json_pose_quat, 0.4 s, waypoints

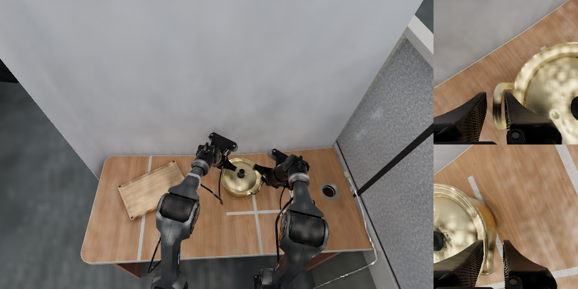R 361 -188 91, 27 24 -93, -38 -86 -33, 22. L 457 -18 88, 38 -26 -89, -55 -84 0, 21. Camera -83 32 998, 57 -3 -82, -4 -100 1
{"right": {"position": [0.361, -0.188, 0.091], "rotation": [0.148, -0.959, 0.217, -0.107], "gripper": 0.022}, "left": {"position": [0.457, -0.018, 0.088], "rotation": [0.070, 0.930, -0.278, 0.227], "gripper": 0.021}}

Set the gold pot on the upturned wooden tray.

{"right": {"position": [0.362, -0.184, 0.085], "rotation": [0.151, -0.958, 0.220, -0.105], "gripper": 0.000}, "left": {"position": [0.456, -0.020, 0.087], "rotation": [0.070, 0.929, -0.282, 0.231], "gripper": 0.000}}
